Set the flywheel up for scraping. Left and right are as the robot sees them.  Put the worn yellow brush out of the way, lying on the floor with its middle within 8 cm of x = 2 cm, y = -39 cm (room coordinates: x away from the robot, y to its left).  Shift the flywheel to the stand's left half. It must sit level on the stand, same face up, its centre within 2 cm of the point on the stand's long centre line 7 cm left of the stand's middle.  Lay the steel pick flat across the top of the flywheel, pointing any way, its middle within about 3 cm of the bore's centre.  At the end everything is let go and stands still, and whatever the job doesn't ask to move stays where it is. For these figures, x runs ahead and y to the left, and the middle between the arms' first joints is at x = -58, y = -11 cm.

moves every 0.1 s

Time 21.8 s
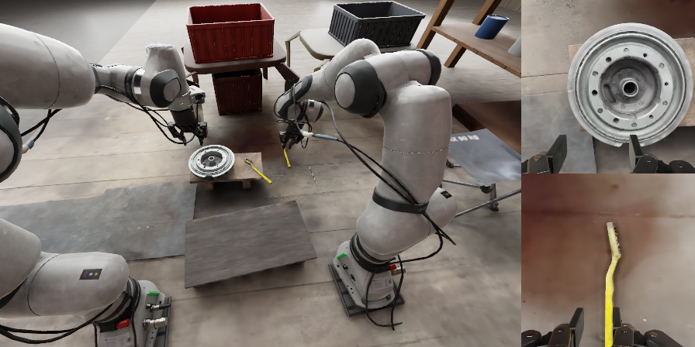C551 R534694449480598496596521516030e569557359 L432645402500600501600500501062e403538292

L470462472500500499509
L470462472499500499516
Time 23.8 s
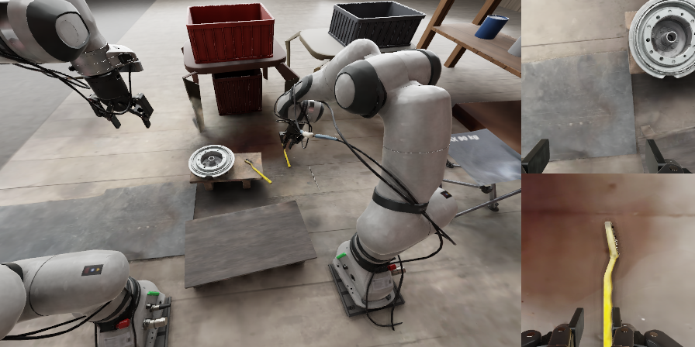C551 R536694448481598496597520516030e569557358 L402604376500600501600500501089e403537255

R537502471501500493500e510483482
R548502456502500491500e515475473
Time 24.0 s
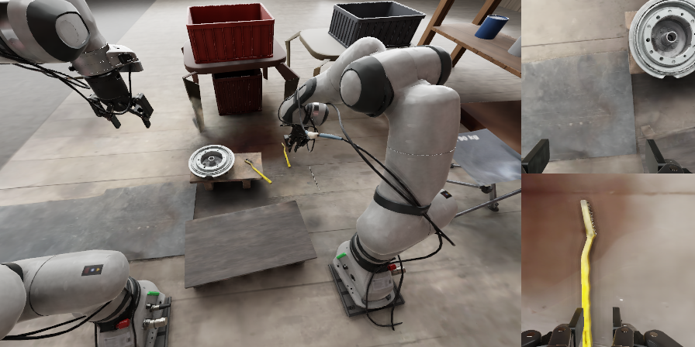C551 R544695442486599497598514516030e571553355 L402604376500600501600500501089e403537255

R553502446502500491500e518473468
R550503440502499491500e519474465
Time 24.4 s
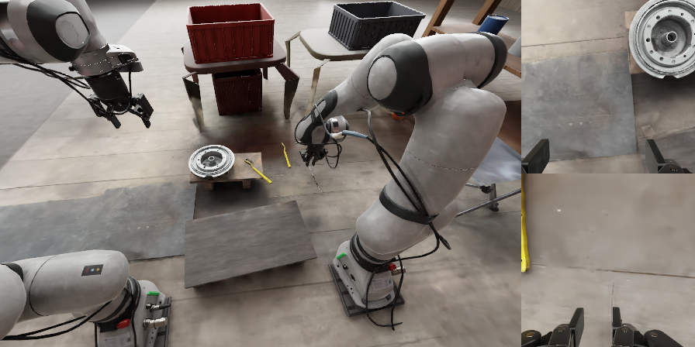C551 R564696418498600499598503518030e578544342 L402604376500600501600500501089e403537255

R524503453502498497500e514486474
R513501471501498498500e508492484
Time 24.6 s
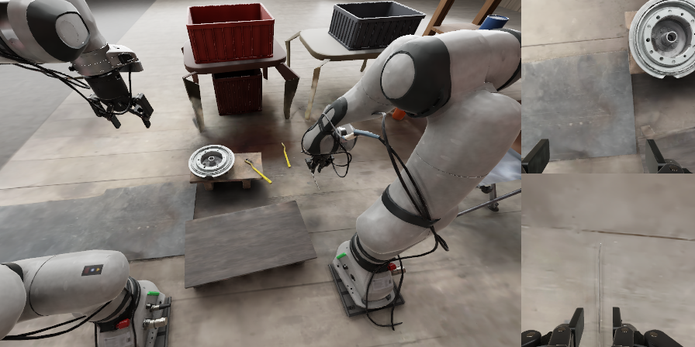C551 R568697409500600499598501519030e581542337 L402604376500600501600500501089e403537255

R504500490e503497493
hold
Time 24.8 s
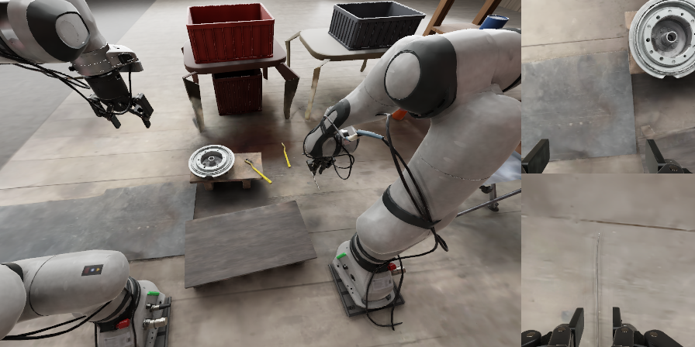C551 R569697408500600500598500520030e581541336 L402604376500600501600500501089e403537255

hold
hold
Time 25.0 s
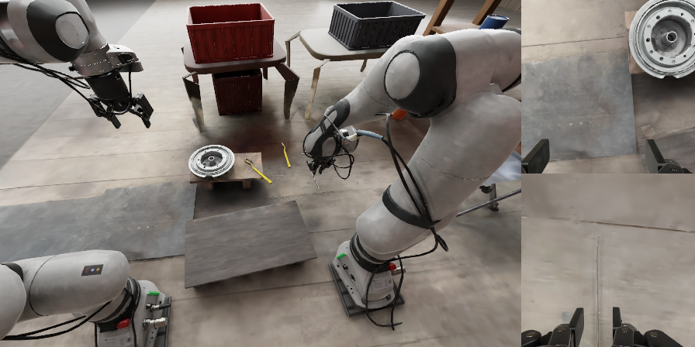C551 R569697408500600500598500520030e581541336 L402604376500600501600500501089e403537255

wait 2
R499503500
R499506500
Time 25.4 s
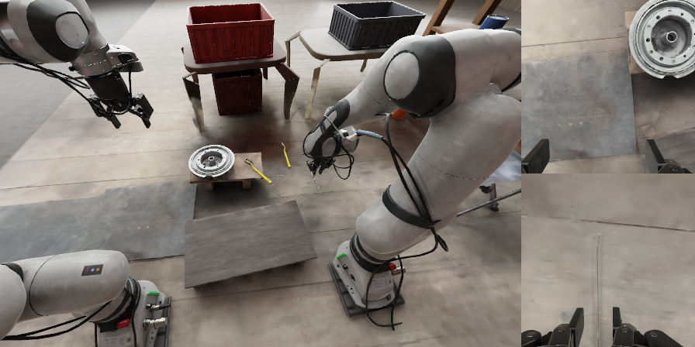C551 R569697408500600499598500520030e581541336 L402604376500600501600500501089e403537255

R499507501
R499506501
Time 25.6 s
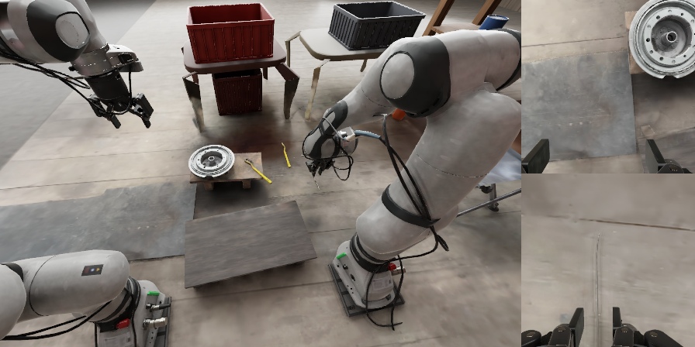C551 R569699408500600499598500520030e580542338 L402604376500600501600500501089e403537255

R498506502
R498506501
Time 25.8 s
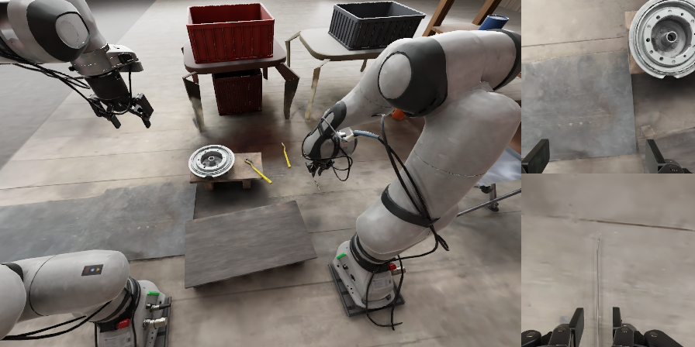C551 R568700408500600500598500520030e580542339 L402604376500600501600500501089e403537255

R498506501501500500491
R499506501501500500491
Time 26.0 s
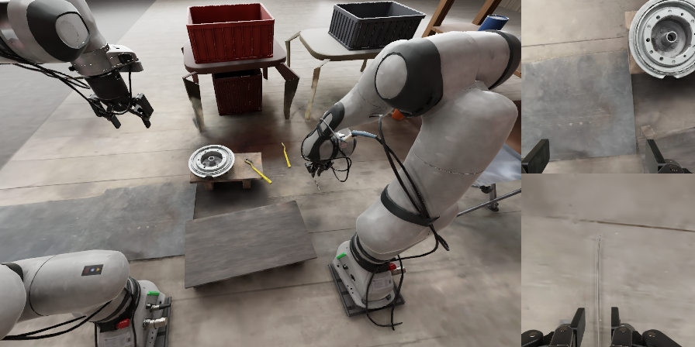C551 R568701408500600500598500520024e579543340 L402604376500600501600500501089e403537255

R499506501500500500494
R499507501
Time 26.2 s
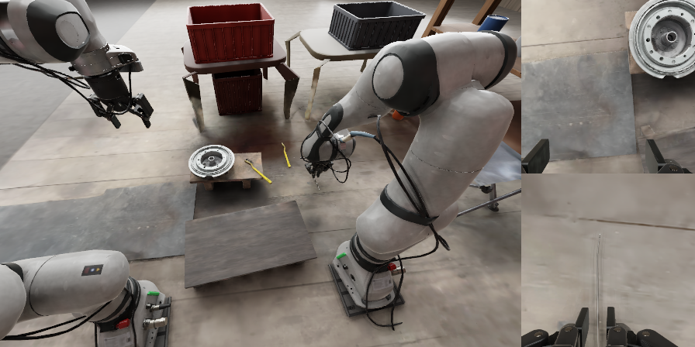C551 R568703408501600500598499520021e579544342 L402604376500600501600500501089e403537255

R499506502
R499506501
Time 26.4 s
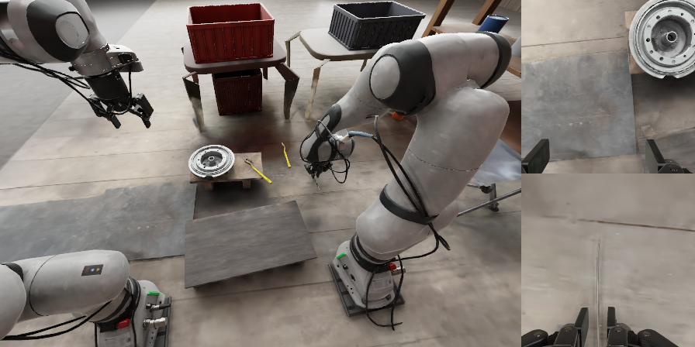C551 R568704408501600500598499519022e578544343 L402604376500600501600500501089e403537255

R499506500
R499506501
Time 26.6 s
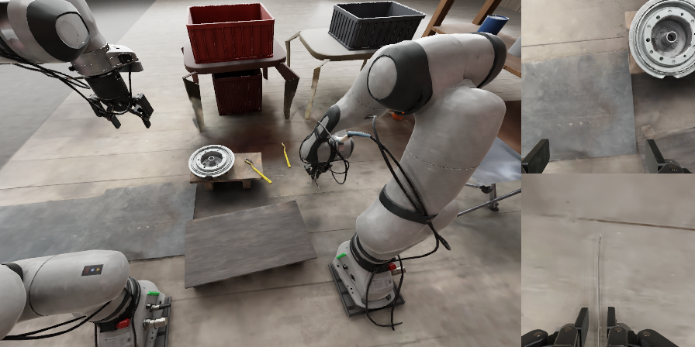C551 R568705408501600500598499520022e578545344 L402604376500600501600500501089e403537255

R500505501
R500504501
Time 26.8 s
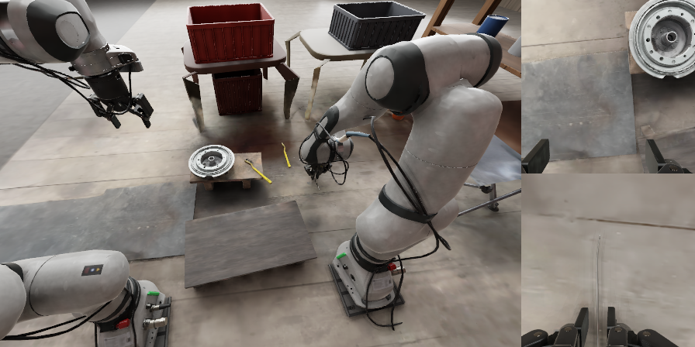C551 R568706408501600500598499519022e577546345 L402604376500600501600500501089e403537255

R500503501
R499503501
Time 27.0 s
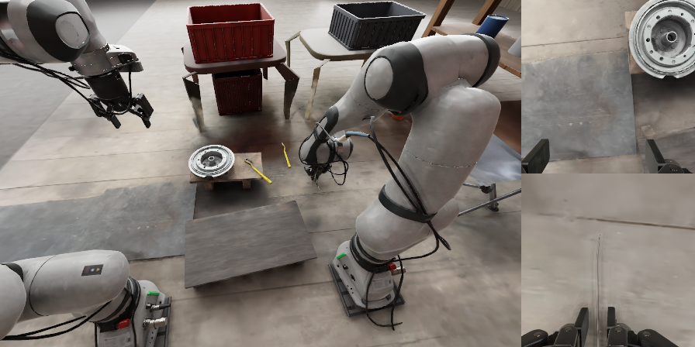C551 R568707408501600500598500520022e577546345 L402604376500600501600500501089e403537255

R500503501
R500504501
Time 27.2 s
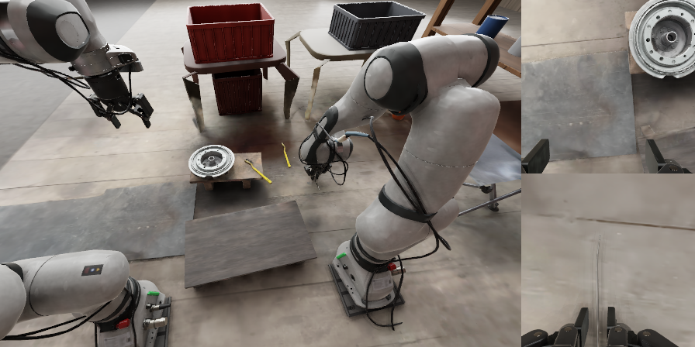C551 R568707408500600500598500520022e577546346 L402604376500600501600500501089e403537255

R500505500
R500500500
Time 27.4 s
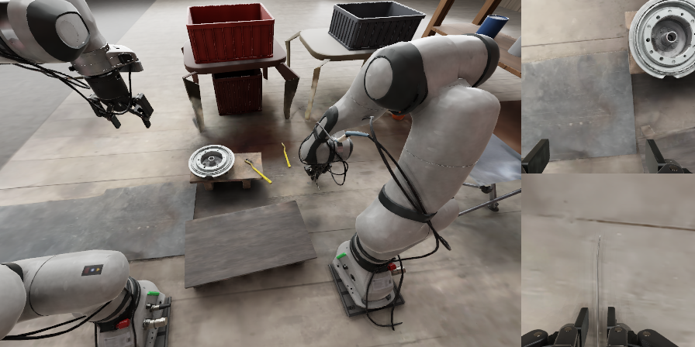C551 R568707408500600500598500520022e577546346 L402604376500600501600500501089e403537255

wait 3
R500500500500500500494
R500499500500500500494
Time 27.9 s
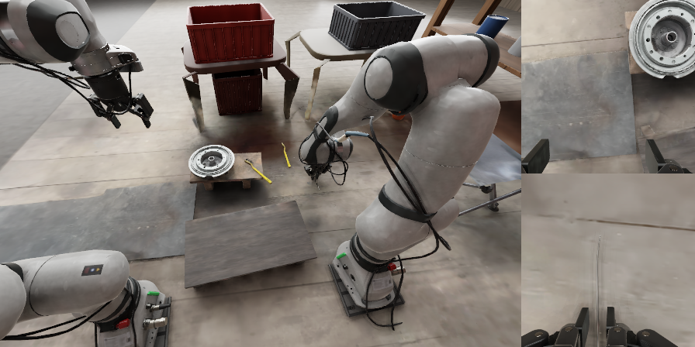C551 R568707408500600500598500520021e577546346 L402604376500600501600500501089e403537255

R500500500500500500480
R500500500500500500484
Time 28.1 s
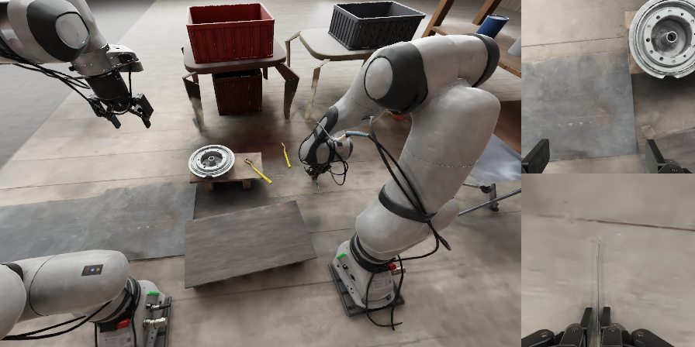C551 R568707408500600500598500520009e577546346 L402604376500600501600500501089e403537255

R500500500500500500487
hold
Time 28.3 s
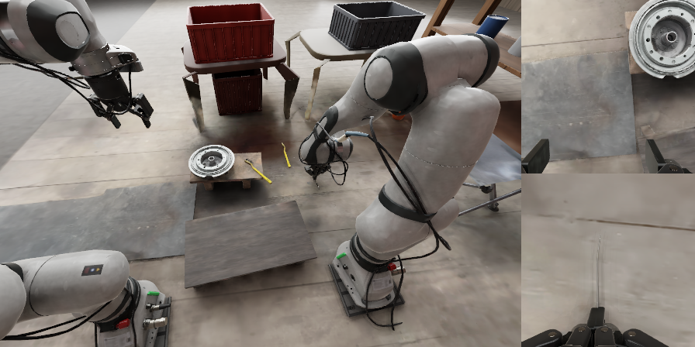C551 R568707408500600500598500520003e577546346 L402604376500600501600500501089e403537255

R500495500
R500490500
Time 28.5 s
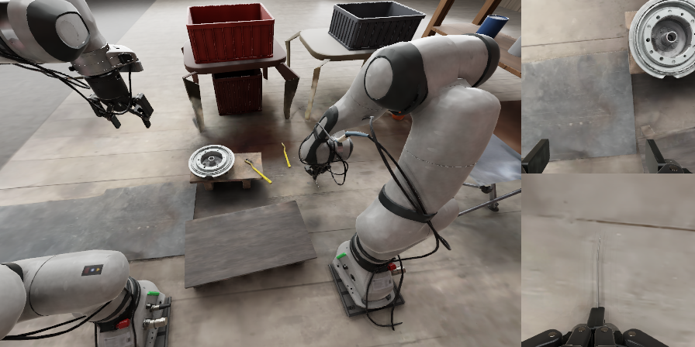C551 R568706408500600500598500520003e577545345 L402604376500600501600500501089e403537255

R500477500
R500468499
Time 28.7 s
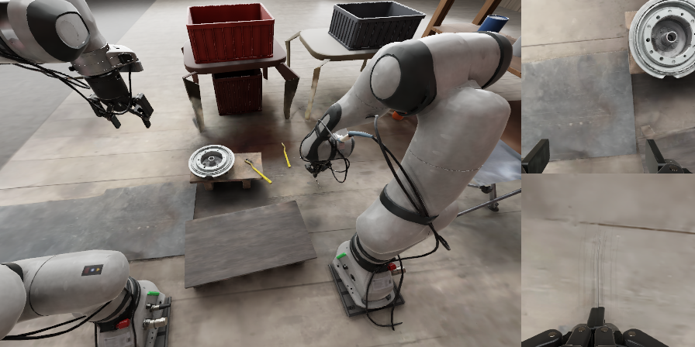C551 R568703409500600500598500520003e578544342 L402604376500600501600500501089e403537255

R495455498
R491449498
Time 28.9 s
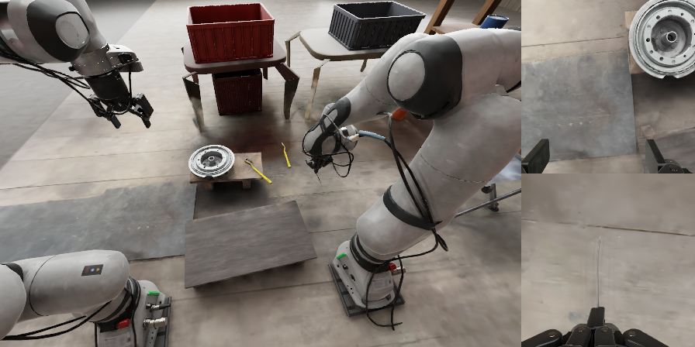C551 R566692409500600500598500520003e583540332 L402604376500600501600500501089e403537255

R484450499
R482457499
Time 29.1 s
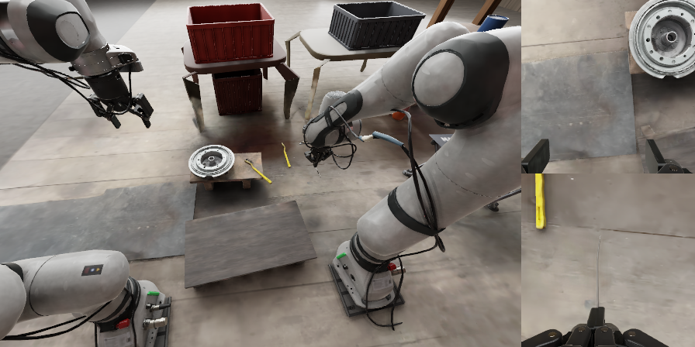C551 R563681408500600500598500520003e586537324 L402604376500600501600500501089e403537255

R488479500
R497494499
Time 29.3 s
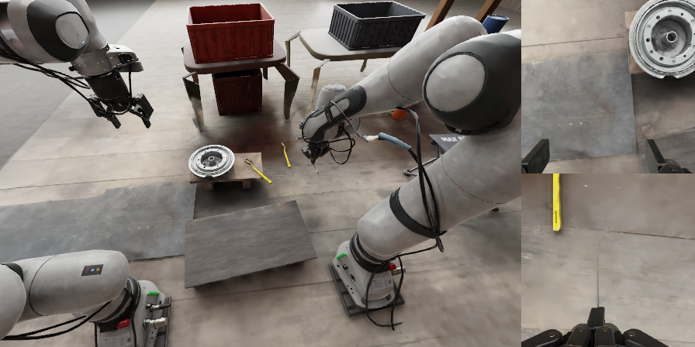C551 R560677408500600500598500520003e587536321 L402604376500600501600500501089e403537255

R503503500
R502501501
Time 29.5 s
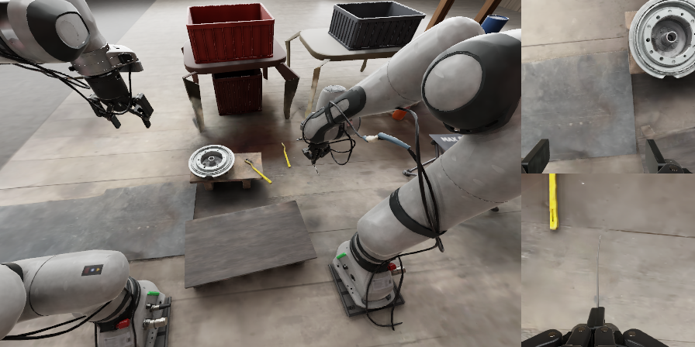C551 R561678408500600500598500519003e587536321 L402604376500600501600500501089e403537255

hold
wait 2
R497499503e499500502
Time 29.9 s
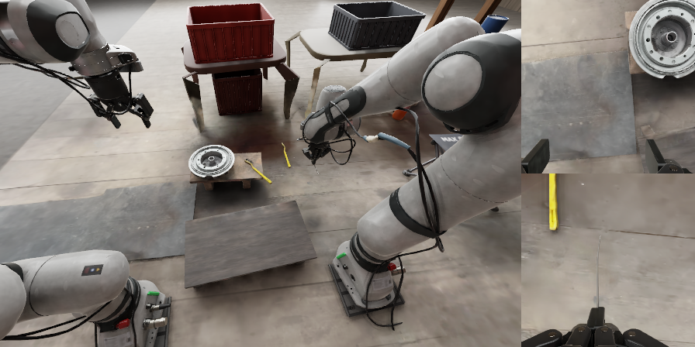C551 R561678408500600500598500520003e587536321 L402604376500600501600500501089e403537255

R489496510e495501506
R476493519500499499498e490503513
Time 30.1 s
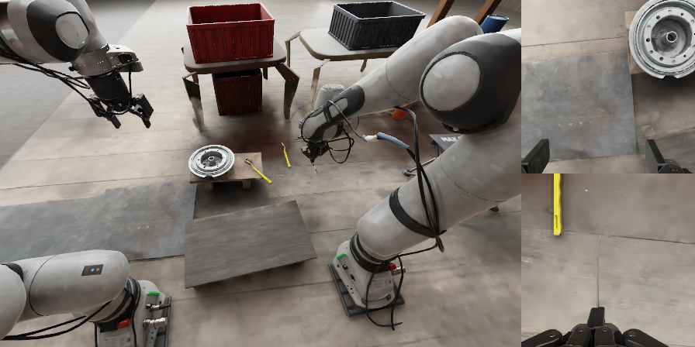C551 R558677411500600501598500520003e586537322 L402604376500600501600500501089e403537255

R463490526500498498498e484505520
R451488530500498498498e480507524
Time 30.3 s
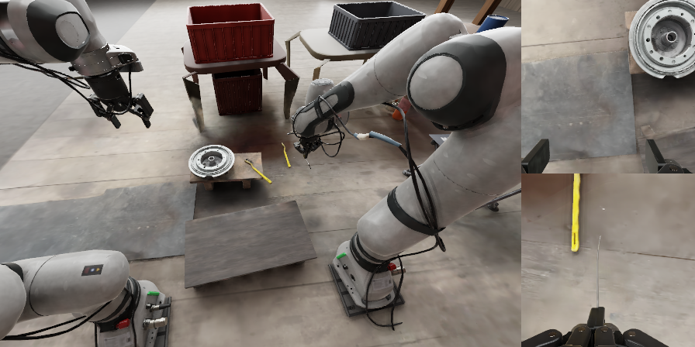C551 R549675416501600501598498522003e582538326 L402604376500600501600500501089e403537255

R440486531500497498498e476510525
R429486529500497498498e471513527
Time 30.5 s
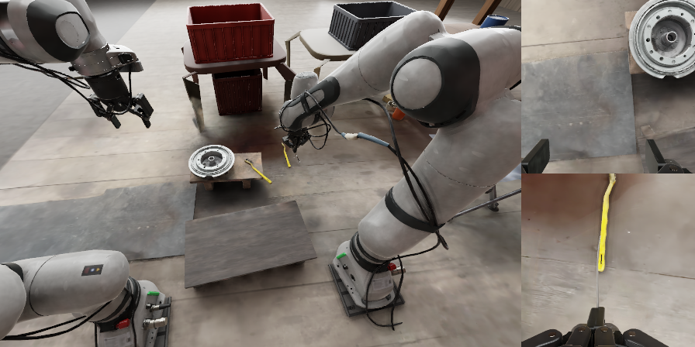C551 R536671423502600502597497525003e577540331 L402604376500600501600500501089e403537255

R418486525501497498498e466516527
R411486518500497498498e464519525
